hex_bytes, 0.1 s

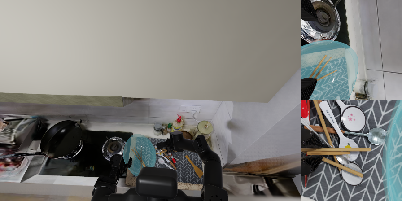R 175 1357 572, -9 99 8, -27 -10 96, 14. L -185 1208 462, 14 57 81, 98 3 -19, 105. Camera 1390, 1 76 65, 100 -2 0

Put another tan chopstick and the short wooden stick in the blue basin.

7F77F8795800800800FFF800800800800800800000
